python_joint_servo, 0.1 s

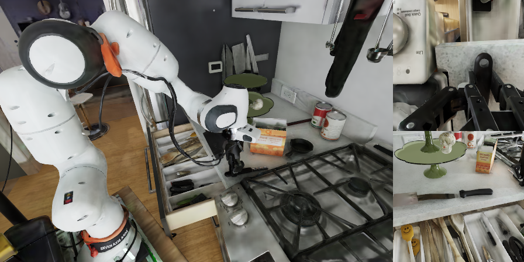R joints -21 0 6 -139 -6 136 17, 448 -134 18, -9 -5 -99, 48 87 -9, 24. Camera 28 -482 592, 50 66 -56, 75 -65 -10
arm.servo_j([-0.369, 0.005, 0.109, -2.424, -0.098, 2.378, 0.304])
arm.gripper.move(0.024)

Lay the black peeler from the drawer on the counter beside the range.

arm.servo_j([-0.367, 0.015, 0.104, -2.410, -0.125, 2.372, 0.325])
arm.gripper.move(0.000)
